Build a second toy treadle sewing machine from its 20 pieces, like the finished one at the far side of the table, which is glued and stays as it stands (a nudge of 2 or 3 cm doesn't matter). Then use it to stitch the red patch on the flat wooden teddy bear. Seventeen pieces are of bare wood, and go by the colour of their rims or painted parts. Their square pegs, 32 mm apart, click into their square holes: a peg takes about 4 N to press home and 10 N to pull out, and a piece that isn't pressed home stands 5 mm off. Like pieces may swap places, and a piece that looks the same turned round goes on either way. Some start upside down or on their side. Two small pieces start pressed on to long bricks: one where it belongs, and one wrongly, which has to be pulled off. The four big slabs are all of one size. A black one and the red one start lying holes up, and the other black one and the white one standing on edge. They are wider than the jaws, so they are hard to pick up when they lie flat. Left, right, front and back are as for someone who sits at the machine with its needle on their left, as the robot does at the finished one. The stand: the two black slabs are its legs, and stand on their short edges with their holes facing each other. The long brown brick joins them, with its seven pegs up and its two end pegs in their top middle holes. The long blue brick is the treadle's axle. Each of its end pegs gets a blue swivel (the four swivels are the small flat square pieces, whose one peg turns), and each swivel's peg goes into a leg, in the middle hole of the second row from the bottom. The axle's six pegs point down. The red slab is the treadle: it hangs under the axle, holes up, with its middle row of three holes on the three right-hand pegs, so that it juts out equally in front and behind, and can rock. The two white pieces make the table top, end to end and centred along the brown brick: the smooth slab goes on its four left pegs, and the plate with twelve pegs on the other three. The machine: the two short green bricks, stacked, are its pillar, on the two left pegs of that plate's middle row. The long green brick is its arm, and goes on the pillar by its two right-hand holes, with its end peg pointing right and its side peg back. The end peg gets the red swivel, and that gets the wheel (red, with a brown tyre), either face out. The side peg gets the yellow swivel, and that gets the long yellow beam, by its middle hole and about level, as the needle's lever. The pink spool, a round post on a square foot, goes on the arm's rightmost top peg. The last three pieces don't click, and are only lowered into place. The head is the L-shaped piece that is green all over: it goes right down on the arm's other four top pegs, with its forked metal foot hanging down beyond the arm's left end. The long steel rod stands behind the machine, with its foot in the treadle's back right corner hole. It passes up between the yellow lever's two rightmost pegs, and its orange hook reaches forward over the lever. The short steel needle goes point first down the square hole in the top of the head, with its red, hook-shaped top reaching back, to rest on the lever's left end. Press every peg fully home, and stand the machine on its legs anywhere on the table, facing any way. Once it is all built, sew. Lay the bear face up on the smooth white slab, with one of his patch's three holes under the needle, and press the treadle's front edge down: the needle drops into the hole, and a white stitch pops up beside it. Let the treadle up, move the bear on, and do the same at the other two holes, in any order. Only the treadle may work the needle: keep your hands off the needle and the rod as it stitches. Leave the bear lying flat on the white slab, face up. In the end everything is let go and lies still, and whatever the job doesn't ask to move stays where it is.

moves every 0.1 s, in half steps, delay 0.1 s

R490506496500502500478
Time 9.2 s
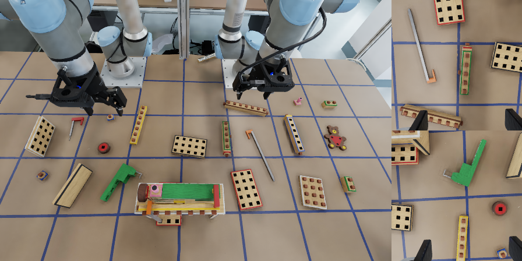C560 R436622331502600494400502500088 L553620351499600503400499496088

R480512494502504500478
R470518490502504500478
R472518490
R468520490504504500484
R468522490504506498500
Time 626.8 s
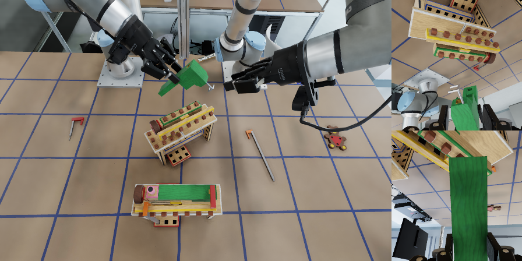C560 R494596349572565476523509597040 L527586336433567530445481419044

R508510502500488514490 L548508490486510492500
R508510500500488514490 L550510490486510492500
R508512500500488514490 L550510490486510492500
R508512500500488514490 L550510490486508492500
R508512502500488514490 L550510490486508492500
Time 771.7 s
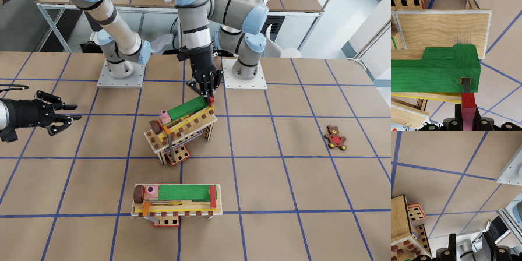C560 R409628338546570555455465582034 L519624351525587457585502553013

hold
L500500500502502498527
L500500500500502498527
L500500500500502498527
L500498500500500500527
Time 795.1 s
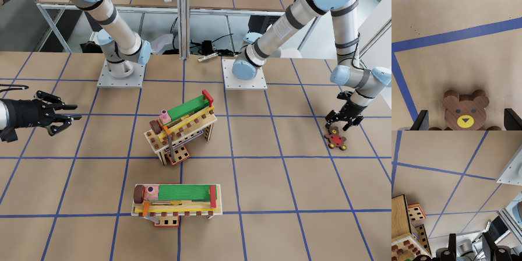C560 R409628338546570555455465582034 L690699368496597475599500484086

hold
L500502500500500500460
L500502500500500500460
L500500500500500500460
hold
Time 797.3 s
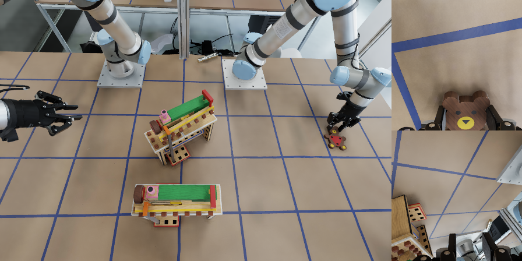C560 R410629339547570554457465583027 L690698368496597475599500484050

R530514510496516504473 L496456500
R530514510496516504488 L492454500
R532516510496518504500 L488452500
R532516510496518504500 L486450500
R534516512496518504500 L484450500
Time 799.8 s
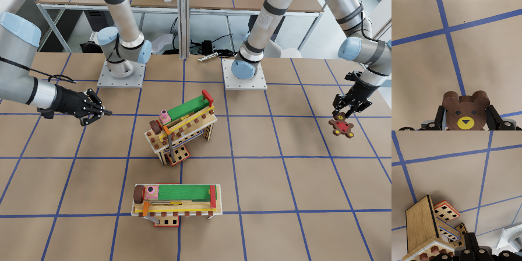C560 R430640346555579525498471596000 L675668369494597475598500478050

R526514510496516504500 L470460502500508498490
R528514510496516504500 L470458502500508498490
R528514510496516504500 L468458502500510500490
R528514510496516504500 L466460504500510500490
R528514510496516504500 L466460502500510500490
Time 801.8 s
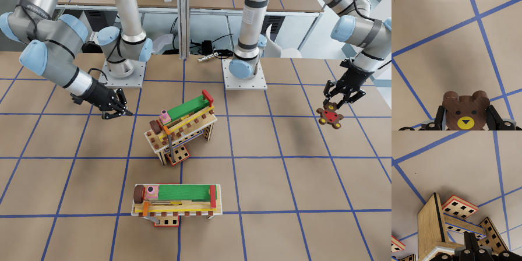C560 R445648351553585502531479593000 L653652371490597476592500462050

R528514510496516504500 L450494504500510500490
R526512510498514504500 L454494504500508500490
R526512510498514504500 L454496504500508500490
R526514510498514504500 L454496504500508500490
R526514510496514504500 L452496504500508500490
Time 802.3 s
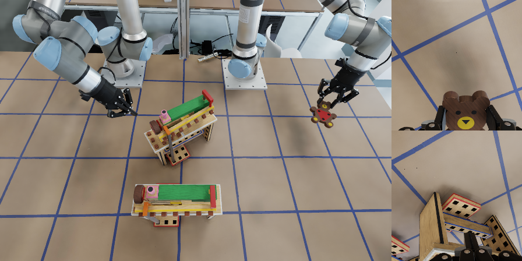C560 R449650352552586497538481590000 L646652372489597477591500458050

R526514510496514504500 L452496504500508500490
R526514510496516504500 L450498504500508500490
R528514510496516504500 L450498504500508498490
R528516510496516504500 L450498504500510498490
R524514510496514502500 L454498504500508498490
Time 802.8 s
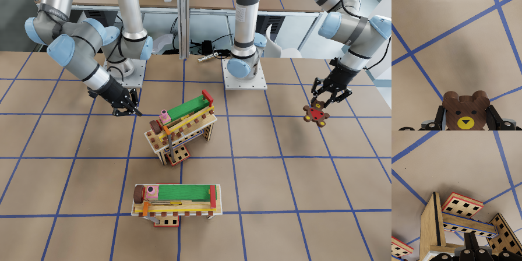C560 R453652354550586491545483588000 L639652372488597477589500455050

R524514510496514502500 L454498504500508500490
R524514510498514502500 L454498504500508500490
R526514508498514504500 L452498504500508500490
R526516508498516504500 L450498504500508500490
R526516508496516504500 L450498504500510500490
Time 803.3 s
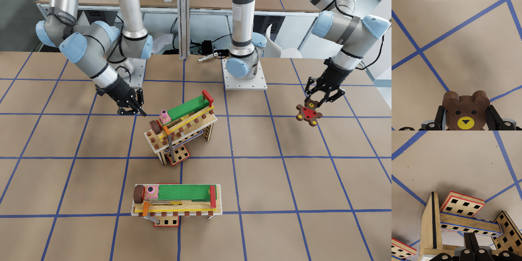C560 R456654355547587486552485584000 L632652373487597478587500451050

R526516510496516504500 L450498504500510500490
R528516510496516504500 L450498504498510500490
R524514510496514504500 L454498504498508500490
R524516508496514504500 L454498504498508500490
R524516508496514504500 L452498504500508500490
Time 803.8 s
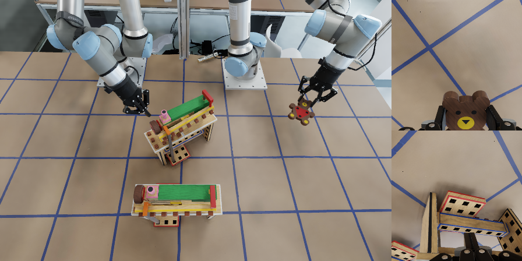C560 R461657356544588481559488580000 L625652373486597478584500446050

R524518506496514504500 L452500504500508500490
R526520506498516504500 L450500504500508500490
R526520506498516504500 L450500504500508500490
R526520506498516504500 L450498504500508500490
R526520506496516504500 L450498504500508500490
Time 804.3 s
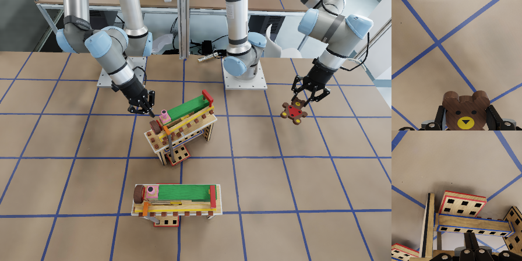C560 R464659357540588476566491575000 L617652374485597479582500443050

R522518506496514502500 L454498504500508500490
R522520504496514502500 L454498504500508500490
R520522502498514504500 L454498504500508500490
R520524502498514504500 L452498504500508500490
R520526500498516504500 L452498506500508500490
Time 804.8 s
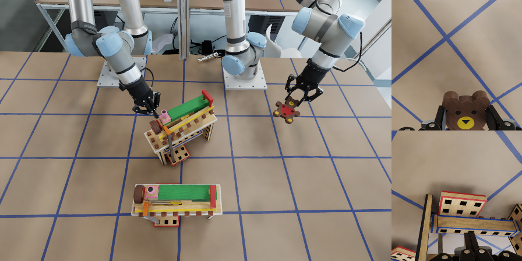C560 R468662357537588471571493570000 L610652374484597479580500440050

R520526500496516504500 L450500506500508500490
R520526500496516504500 L450500506500508500490
R520526500496516504500 L450500504500508498490
R518524500498514504500 L454498504500508498490
R516526498498514504500 L454498504500508498490
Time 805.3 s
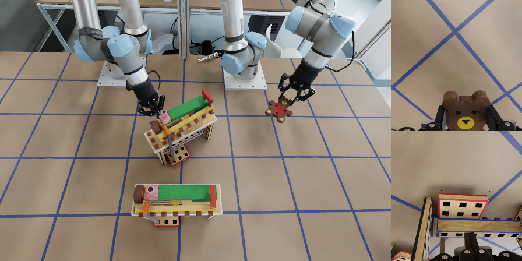C560 R470666357532589467577496564000 L603652375483597480577500436050

R514528494498514504500 L454498504500508500490
R512530492498514502500 L454498504500508500490
R512530490496514502500 L452498504500508500490
R512532490496512502500 L450498504500508500490
R512532490496512504500 L450498504500510500490
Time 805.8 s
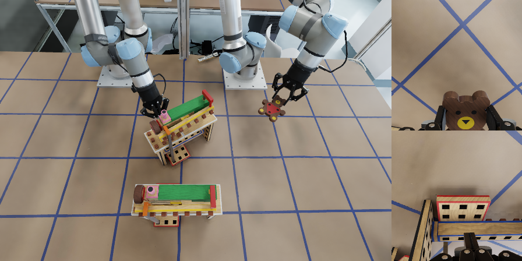C560 R472669356529589464581498558000 L597652375483597481575500433050

R512532488498512504500 L450500506500510500490
R510530490498512504500 L454500506500508500490
R510532490498510502500 L454500506500508500490
R508536488498506502500 L454500504500508500490
R508540490 L452498504500508500490
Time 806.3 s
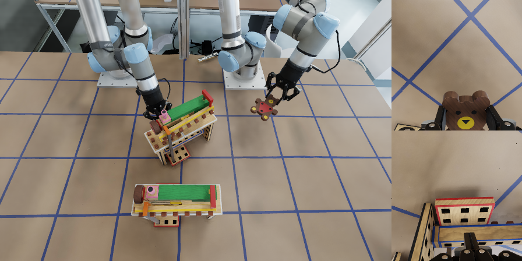C560 R474675354525588461585500553000 L589652376482597482571500430050

R508544490 L452498504500508500490
R508546490 L450498504500508500490
R508546490 L450498504500508500490
R506546490 L450498504500508500490
R506542492 L456498504498508500490
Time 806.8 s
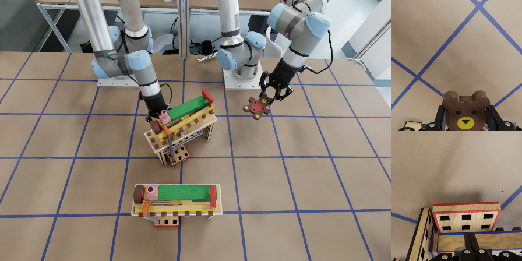C560 R475681353524588460585500553000 L582652377481597483568500427050

R504532494 L456498504498508500490
R504520498 L456498504498508500490
R502512500 L454498504500508500490
R502506500 L452498504500508500490
R500504500 L450498504500508500490
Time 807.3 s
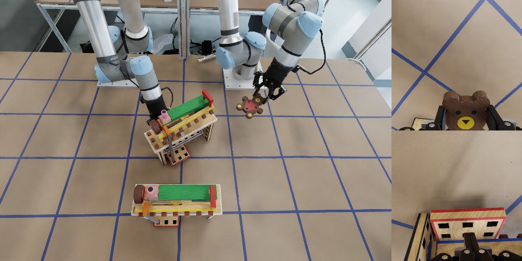C560 R475684352524588460585500553000 L575652377480597483565500424050

L450500504500508498490
L450500504500508498490
L456500504500508498490
L456500504500508500490
L456500504500508500490
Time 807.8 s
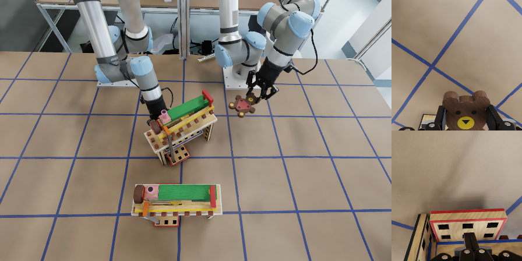C560 R475685352524588460585500552000 L568652378480597484562500421050

L454500504500508500490
L452500504500508500490
L450500502500508500490
L450500502500508500490
L452500502500508500490
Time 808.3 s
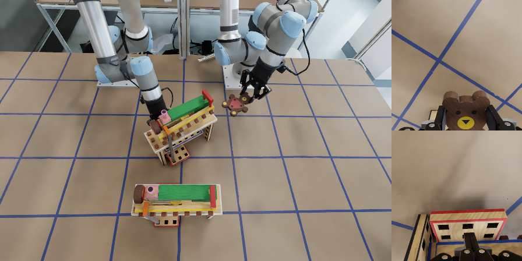C560 R475685352524588460585500553000 L560652378479597485558500419050

L456500502498508500490
L460502500498508500490
L464504498498506500490
L466506496
L470508496
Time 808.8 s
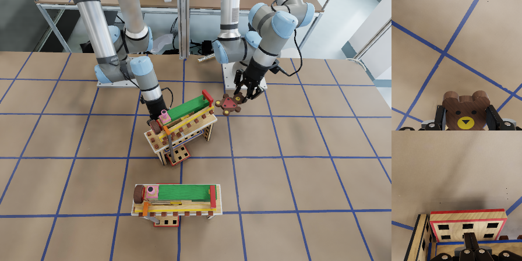C560 R475685352524588460585500553000 L555652379479597485555500417050

L472508496500504500490
L476506496
L478506496
L480506496
L482504496
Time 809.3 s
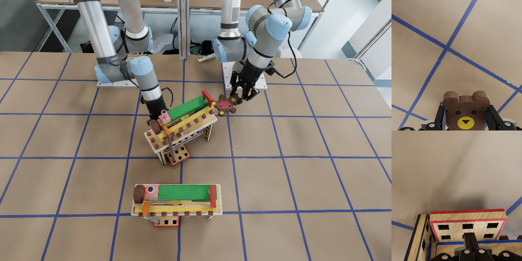C560 R475685352524588460585500553000 L550654378478597486554500416050

L484504496
L486504496
L488502496500502500490
L490502496
L490502498
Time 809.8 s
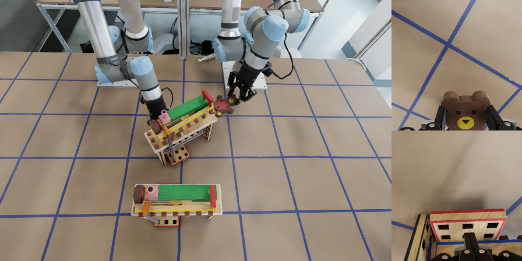C560 R475685352524588460585500553000 L548654378478597486553500415050

L492500496
L492500496
L492500496
L492500496
L492500498
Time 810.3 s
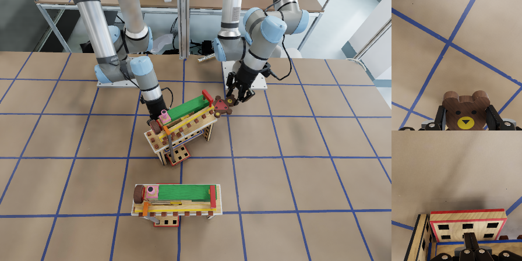C560 R475685352524588460585500553000 L547655377478597486553500415050

L492500498500502500490
L492500498
L492500498
L492500496
L492500496
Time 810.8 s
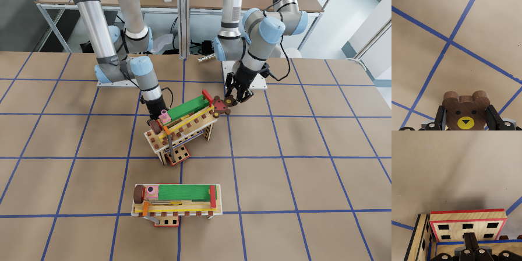C560 R475685352524588460585500553000 L545655377478597487552500415050

L496500496
hold
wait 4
L500498500498500500490
L490498494
L482498490
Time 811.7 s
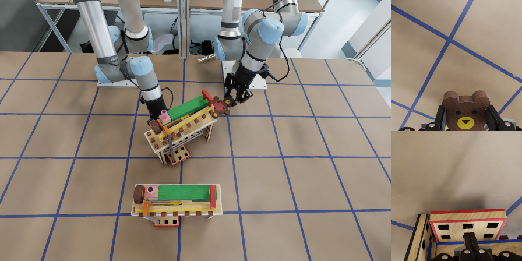C560 R475685352524588460585500553000 L545655377478597487552500415050

L474498484
L470500482
L474500484
L474500484
L476500486
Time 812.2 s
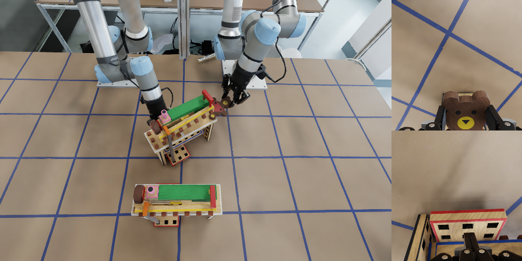C560 R475685352524588460585500553000 L541655375478596486552500415050

L478500486
L478500486
L478500488
L480500488
L482500490
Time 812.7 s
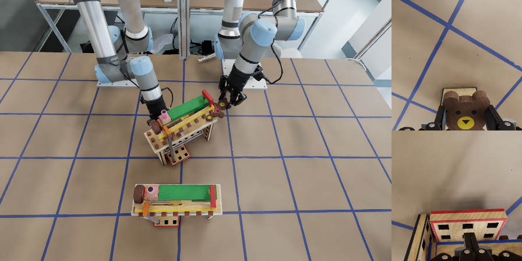C560 R475685352524588460585500553000 L538655372478596486552500415050

L484500490
L484500490
L486500490
L486502492
L488502492
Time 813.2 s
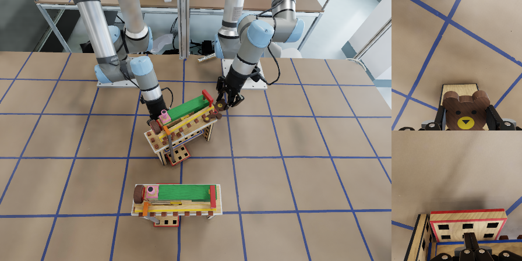C560 R475685352524588460585500553000 L535655371478596486552500415050

L488502494
L490500494
L490500494
L492500494
L492500496
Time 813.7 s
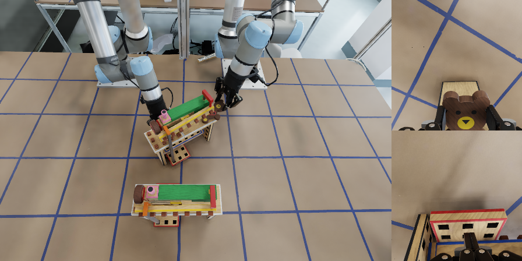C560 R475685352524588460585500553000 L534655370478596486552500415050

L492500496
L492500496
L492500496
L494500496
L494502496
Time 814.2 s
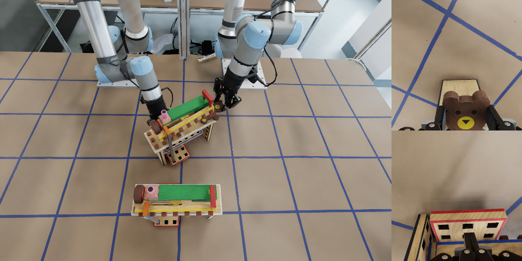C560 R475685352524588460585500553000 L533655369478596486552500415050

L494502496
L494502496
L496502498
L498504498
hold
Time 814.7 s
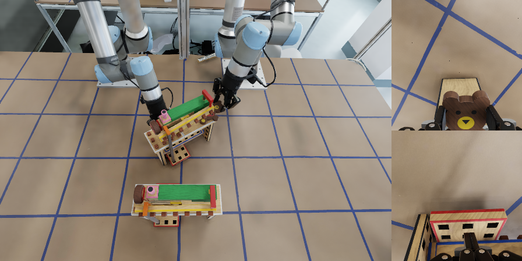C560 R475685352524588460585500553000 L532655369478596486552500415050

hold
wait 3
R500508500
R500514500
R500520500
R500524502
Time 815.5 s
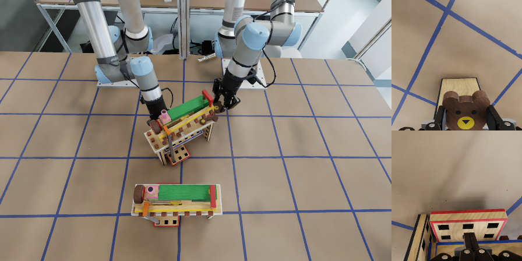C560 R475685352524588460585501553000 L532655368478596486552499415050

R500524502
R500524502
R500522500
R500520500
R500518500
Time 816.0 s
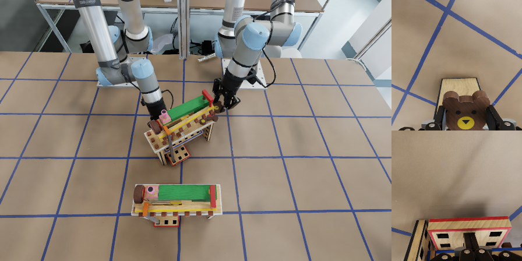C560 R475689352524588460585501553000 L532655368478596486552499415050

R500518502
R500516502
R500514502
R500514502
R500512502
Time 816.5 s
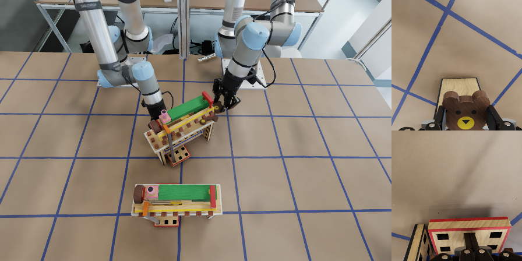C560 R476691352524588460585501553000 L532655368478596486552499415050

R500512502
R500510502
R500510502
R500510502
R500510502
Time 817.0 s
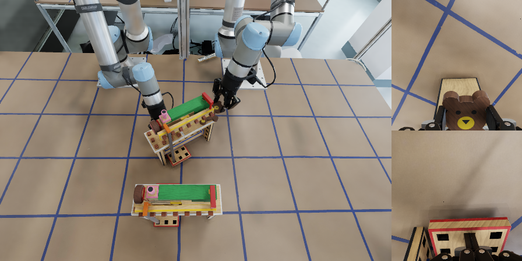C560 R476692351524588460585501553000 L532655368478596486552499415050

R500512502
R500512502
R500512502
R500512502
R500510502
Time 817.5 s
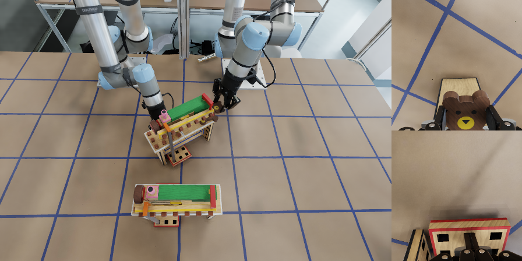C560 R476693351524588460585501553000 L532655368478596486552499415050

R500508504
R500506504
R500506504
R500504504
hold
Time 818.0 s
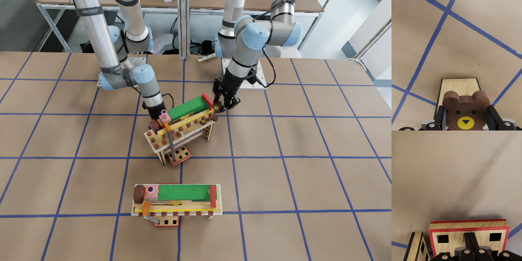C560 R476694352524588460585500553000 L532655369478596486552499415050

hold
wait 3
R500490498
R500480498
R500470498
R500462498
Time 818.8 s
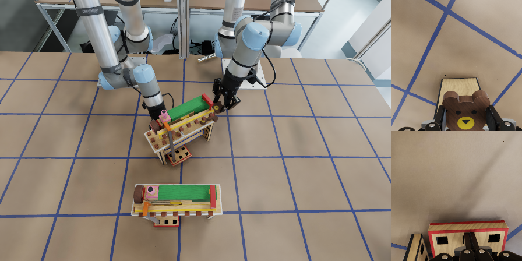C560 R476694352524589460585500553000 L532655369478596486552500415050

R500460496
R500460498
R500460498
R500460498
R500468498
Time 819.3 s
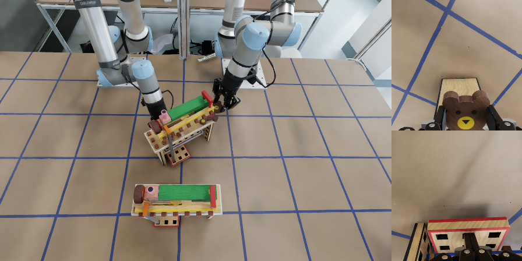C560 R476689352524589460585500553000 L532655369478596486552500415050

R500478496
R500486496
R502490496
R500494496
R500494498
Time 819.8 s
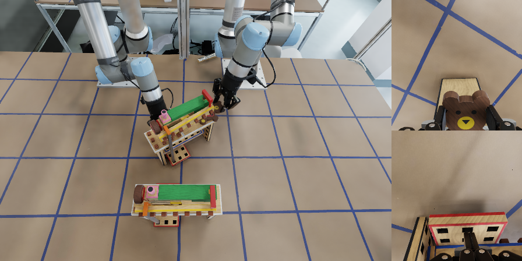C560 R476686352524589460585500553000 L532655369478596486552500415050

R500496498
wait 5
L500498502
L500496502
L492496500
L484496500
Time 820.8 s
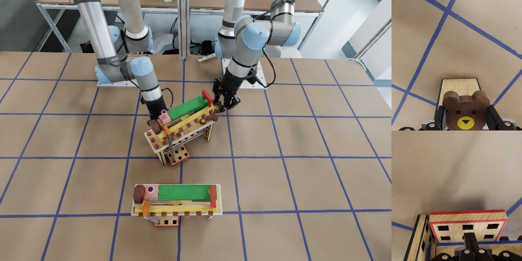C560 R476685352524588460585500553000 L532656369478597486552500415050

L480496498
L476496498
L476496496
L476496496
L478496496
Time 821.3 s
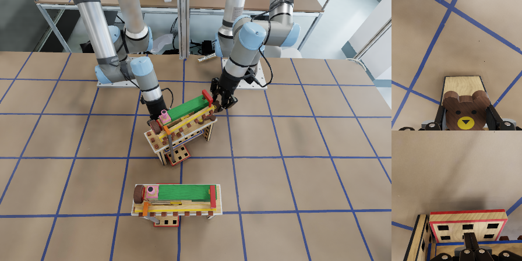C560 R476685352524588460585500553000 L529655369478597487552500415050

L480496496
L482496496
L484496496
L484496496
L486498496
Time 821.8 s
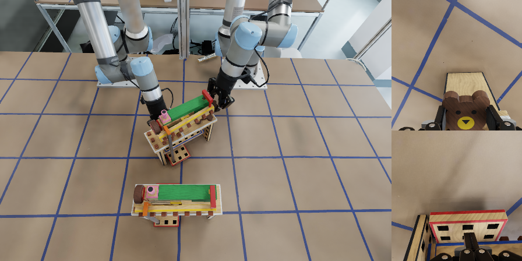C560 R476685352524588460585500553000 L526655369478597487552500415050

L486498496
L488498496
L488498496
L490498496
L490498496
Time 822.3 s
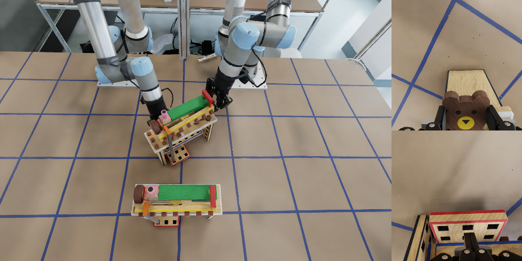C560 R476685352524588460585500553000 L524655369478597486552500415050

L490498496
L490498498
L490498498
L490498498
L490498498
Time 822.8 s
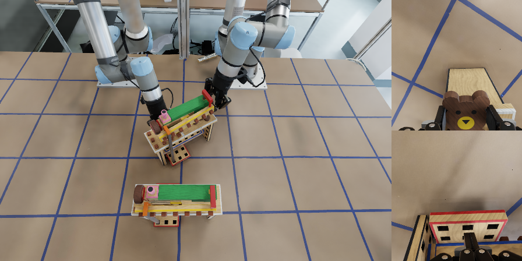C560 R476685352524588460585500553000 L523655369478597486552500415050

L490498498
L494498498
L496500498
hold
hold
